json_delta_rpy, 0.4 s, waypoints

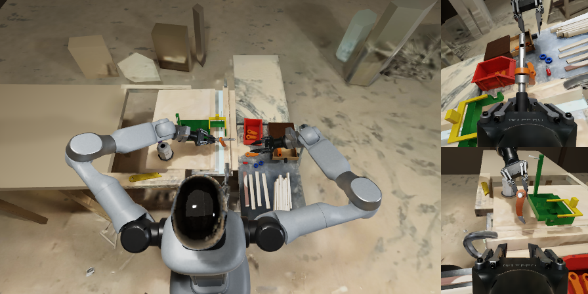R 460 -230 152, 15 82 -55, 99 -16 4, 39. L 513 -37 139, 18 -78 -60, -93 7 -37, 21. Camera -161 -40 1215, 51 -2 -86, -2 -100 2

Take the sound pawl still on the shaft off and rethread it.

{"right": {"position": {"x": 10.7, "y": 69.3, "z": 58.7}, "rotation": {"roll": 26.0, "pitch": -2.2, "yaw": -6.9}, "grip": 0.39}, "left": {"grip": 0.00}}
